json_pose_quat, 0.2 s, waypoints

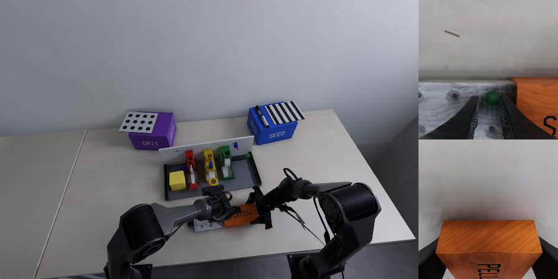R 207 -141 16, -5 50 -86, -100 -10 0, 72. L 203 -6 29, 17 3 -98, 9 -100 -1, 22. Camera -77 17 874, 62 -1 -79, -6 -100 -3
{"right": {"position": [0.207, -0.141, 0.016], "rotation": [0.177, -0.715, 0.648, 0.193], "gripper": 0.072}, "left": {"position": [0.203, -0.006, 0.029], "rotation": [0.009, -0.995, -0.044, -0.087], "gripper": 0.022}}

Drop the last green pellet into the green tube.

{"right": {"position": [0.211, -0.141, 0.016], "rotation": [0.179, -0.702, 0.664, 0.187], "gripper": 0.043}, "left": {"position": [0.207, -0.006, 0.026], "rotation": [0.001, -0.995, -0.050, -0.090], "gripper": 0.021}}
